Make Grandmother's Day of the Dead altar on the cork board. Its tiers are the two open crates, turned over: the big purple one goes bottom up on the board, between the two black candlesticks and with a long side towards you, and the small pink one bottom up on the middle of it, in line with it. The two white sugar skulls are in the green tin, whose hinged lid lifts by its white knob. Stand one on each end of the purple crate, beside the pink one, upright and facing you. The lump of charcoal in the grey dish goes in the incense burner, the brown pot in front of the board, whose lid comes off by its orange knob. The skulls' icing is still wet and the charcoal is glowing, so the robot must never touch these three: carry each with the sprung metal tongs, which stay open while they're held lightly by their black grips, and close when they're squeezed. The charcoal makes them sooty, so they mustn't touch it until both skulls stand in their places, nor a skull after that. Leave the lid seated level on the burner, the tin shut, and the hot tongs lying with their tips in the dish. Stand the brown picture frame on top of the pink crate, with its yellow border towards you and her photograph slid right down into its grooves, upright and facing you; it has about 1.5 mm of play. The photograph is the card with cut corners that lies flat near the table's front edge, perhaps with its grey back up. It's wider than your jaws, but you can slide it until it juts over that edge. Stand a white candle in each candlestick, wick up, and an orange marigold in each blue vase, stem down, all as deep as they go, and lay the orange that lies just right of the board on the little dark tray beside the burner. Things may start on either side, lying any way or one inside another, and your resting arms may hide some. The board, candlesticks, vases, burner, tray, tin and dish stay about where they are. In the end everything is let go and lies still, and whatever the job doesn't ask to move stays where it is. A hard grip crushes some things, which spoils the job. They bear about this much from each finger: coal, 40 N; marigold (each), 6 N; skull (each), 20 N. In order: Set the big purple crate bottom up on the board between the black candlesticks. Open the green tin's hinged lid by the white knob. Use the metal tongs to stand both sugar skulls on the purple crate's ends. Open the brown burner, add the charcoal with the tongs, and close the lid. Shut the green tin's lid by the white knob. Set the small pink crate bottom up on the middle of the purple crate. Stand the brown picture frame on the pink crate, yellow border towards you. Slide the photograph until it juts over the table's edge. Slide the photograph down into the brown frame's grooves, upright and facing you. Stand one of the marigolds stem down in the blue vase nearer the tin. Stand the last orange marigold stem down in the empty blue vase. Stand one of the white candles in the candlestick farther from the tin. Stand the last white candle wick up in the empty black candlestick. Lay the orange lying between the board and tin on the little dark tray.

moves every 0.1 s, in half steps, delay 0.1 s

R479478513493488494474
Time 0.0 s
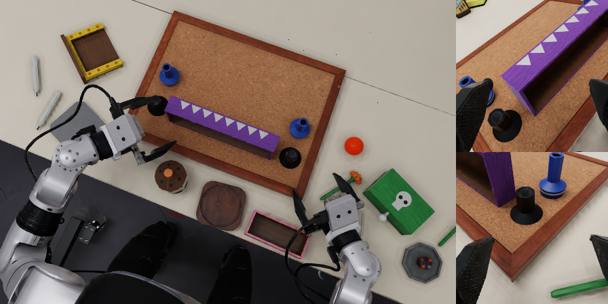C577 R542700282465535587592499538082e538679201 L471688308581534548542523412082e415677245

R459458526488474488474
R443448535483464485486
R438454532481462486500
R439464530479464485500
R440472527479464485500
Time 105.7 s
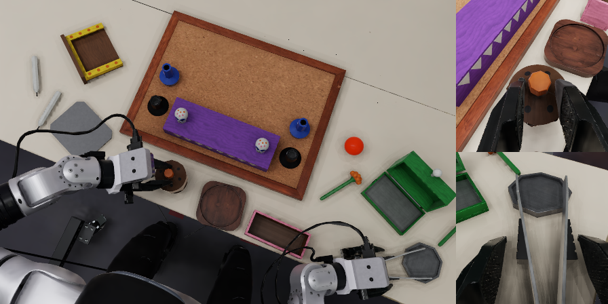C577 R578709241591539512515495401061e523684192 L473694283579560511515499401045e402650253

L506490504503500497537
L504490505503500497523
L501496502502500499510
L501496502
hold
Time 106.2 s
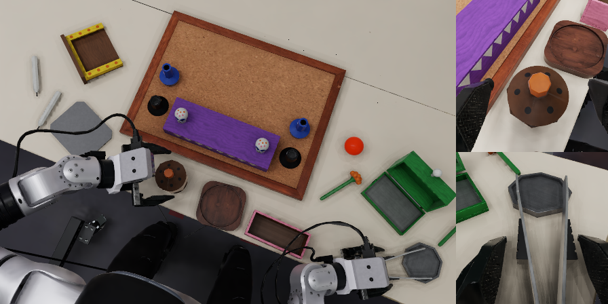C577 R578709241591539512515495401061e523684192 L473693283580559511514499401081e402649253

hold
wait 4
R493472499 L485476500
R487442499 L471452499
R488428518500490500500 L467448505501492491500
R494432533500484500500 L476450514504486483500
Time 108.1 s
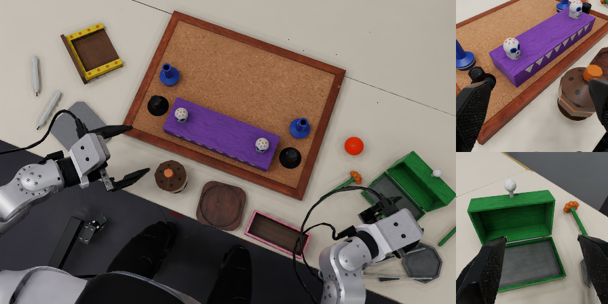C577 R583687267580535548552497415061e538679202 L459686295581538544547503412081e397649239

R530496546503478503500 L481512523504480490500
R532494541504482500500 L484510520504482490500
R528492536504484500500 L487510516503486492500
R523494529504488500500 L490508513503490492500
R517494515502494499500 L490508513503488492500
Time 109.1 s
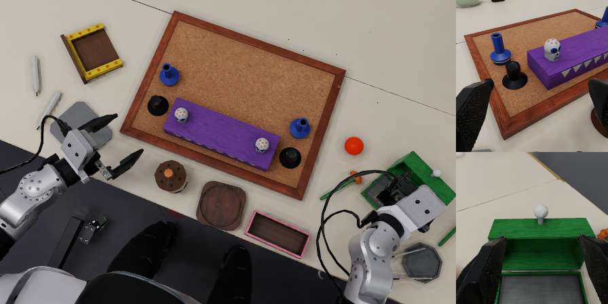C577 R590687278570536562567499426061e544674207 L453689302573524563565500424081e400659235

R504490500 L494506507502492495500
R504492500 L499506503
R503496501 L502504499
L502504499
L501504497
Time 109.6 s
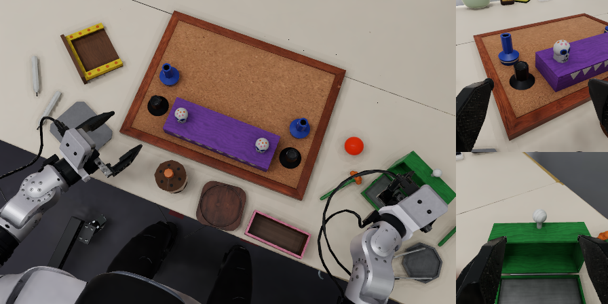C577 R590686278570535562567500425061e544674207 L452690304571522567569500427081e400661235

L501502497
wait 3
R514506512500498500483
R524510520500498500484
R529514523497500499491
R520516516
R516516513
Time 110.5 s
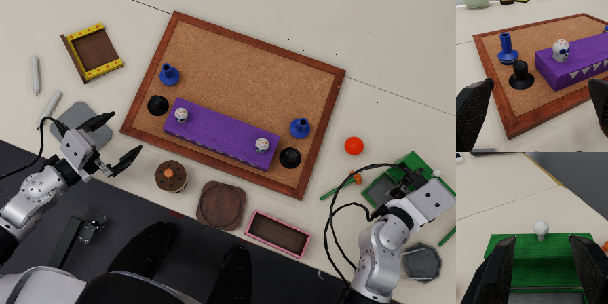C577 R594687282570535563567500426046e545673211 L453690304571522567569499427081e400661235

R512514512
R512512512
R509512511
R507510512
R507510512
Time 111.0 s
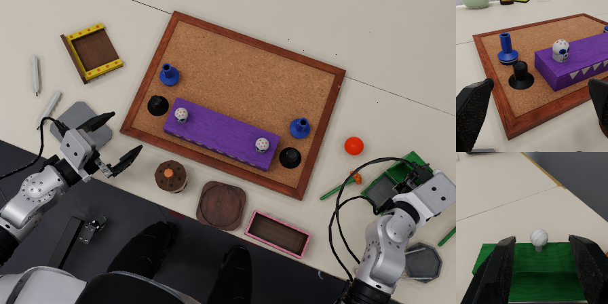C577 R597688284570535562567500425046e546672214 L453690304571521567569499427081e400661235

R507510512
R503508507
R498506505
R495502504
R495502504
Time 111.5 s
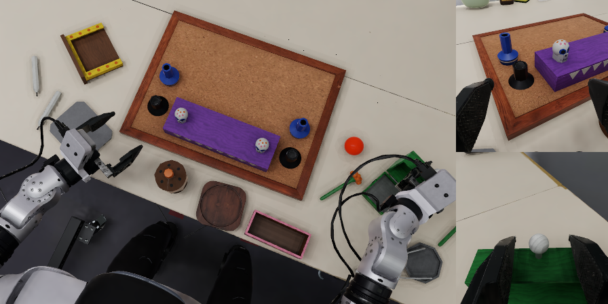C577 R599690285570535562567500425046e546671216 L453690304571521567569499427081e400661235

R495502504
R495502504
R497500503
hold
R499500503500500500494
R498500501500500500494
R500500500500500500487
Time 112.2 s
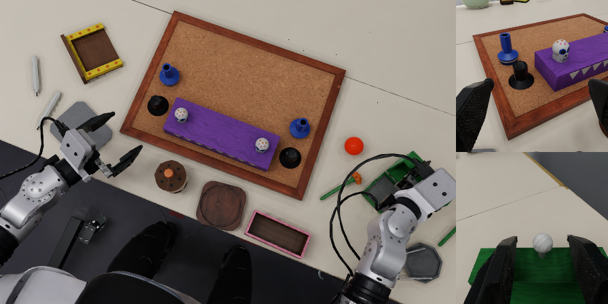C577 R598690285570535563567500426042e546671216 L453690304571521567569499427081e400661235

R500500500500500500487
R500500500500500500487
R500500500500500500487
R500500500500500500487
R500500500500500500488
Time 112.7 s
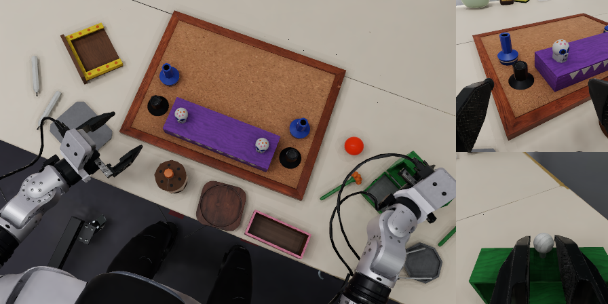C577 R598690285570535563567500426016e545671216 L453690304571521567569499427081e400661235

R500500500500500500491
R500500500500500500494
R500500500500500500494
R500500500500500500504
hold
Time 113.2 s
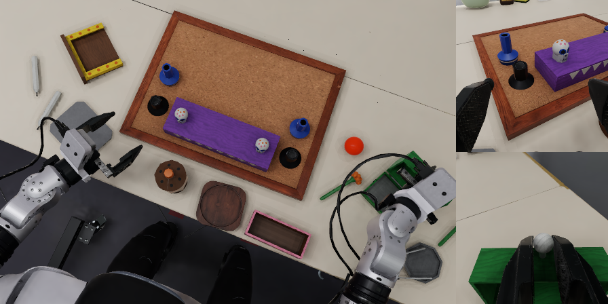C577 R598690285570535563567500426016e545672215 L453690304571521567569499427081e400661235

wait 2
R485494485
R471486471498500501500
R459486463497500503500
R455490460496500506500
R454498458496500506500
R454504458
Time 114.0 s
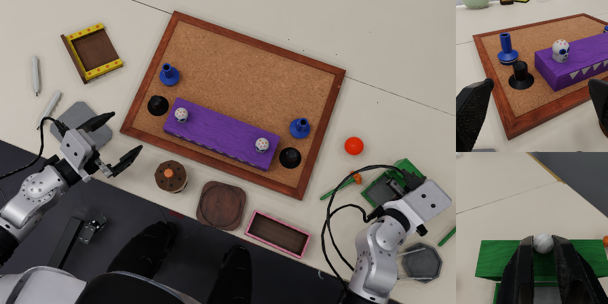C577 R591688279569536562567499426016e544674209 L453690304571521567569499427081e400661235

R457512459497500503500
R458518461
R461526464497500503500
R464530465
R471534471497500503500
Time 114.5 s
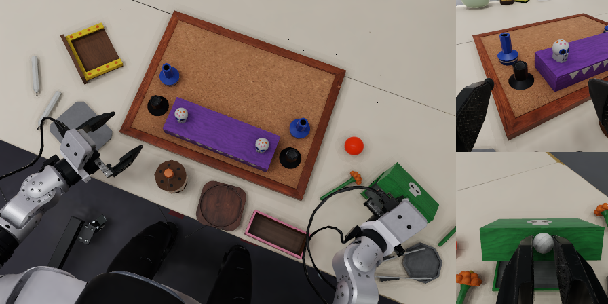C577 R582692271568540562568499426016e540677200 L453690304571521567569499427081e400661235

R476534478
R482530484
R488520488
R494518490499502503500
R494520492
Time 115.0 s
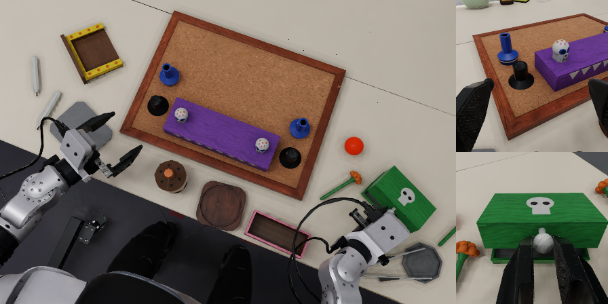C577 R578697267568541561567499426016e536679195 L453690304571521567569499427081e400661235

R494524490
R494524490
R494524490
R494524490
R494522490497500503500
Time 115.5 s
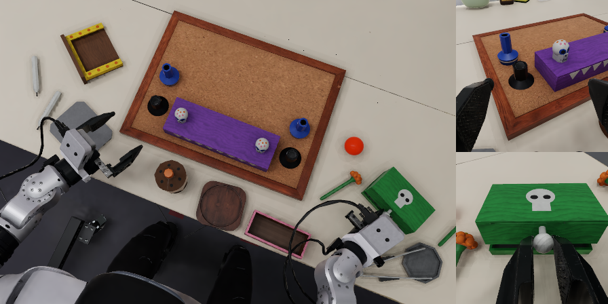C577 R577701266568541561567499426016e535680195 L453690304571521567569499427081e400661235

R496516491
R497510493
R498510494
R498510494
R498510494
R498508494
R500506496
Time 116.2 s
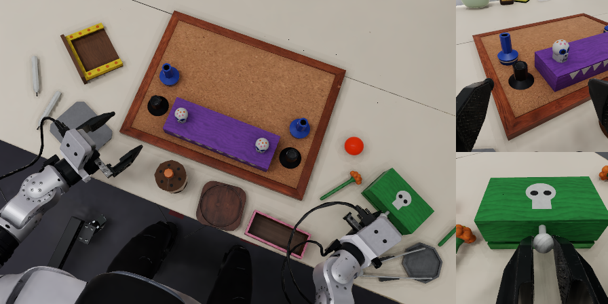C577 R576702266567542561567499426016e534680194 L453690304571521567569499427081e400661235

R498504496
hold
hold
hold
R500500500499500498540
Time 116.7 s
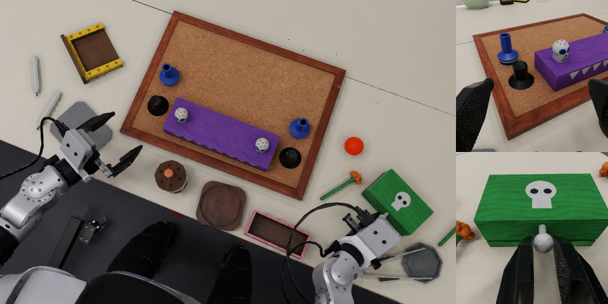C577 R576703265567543560567499426016e534680194 L453690304571521567569499427081e400661235

R500498500499500498540
R500498500500500500540
R501498502500500500535
R501498502500500500522
R501498502502500499509
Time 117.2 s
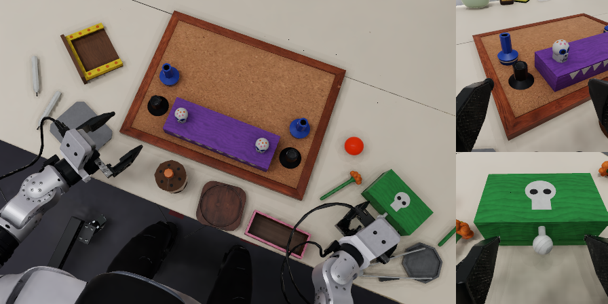C577 R576703265567543560567499426076e534680194 L453690304571521567569499427081e400661235

hold
hold
hold
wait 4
R482480484497498499500
R464458470497496499500
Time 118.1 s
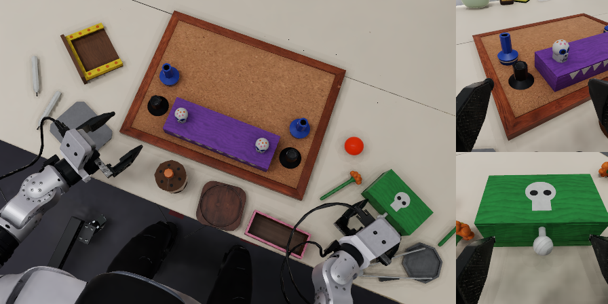C577 R576703265568543560567499426081e534679193 L453690304571521567569499427081e400661235

R455452469494486500500
R457454481491478499500
R464468491487470499500
R466480497485466500500
R470488500480462500500
